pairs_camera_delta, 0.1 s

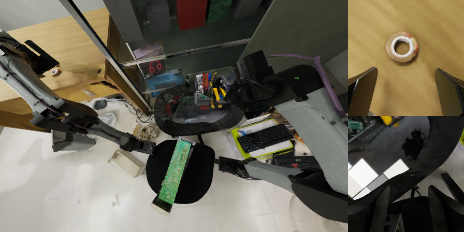R 274 -63 454, 31 -14 94, 85 49 -21, 51. L -619 -231 481, -55 -34 76, 69 -70 19, 78. Camera 657, -10 -35 -93

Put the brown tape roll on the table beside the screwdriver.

R: position x=+0 y=+0 z=+0 grip=+1 | L: position x=-12 y=-6 z=-11 rotation rx=+1.9 ry=-2.8 rz=-0.2 grip=+1
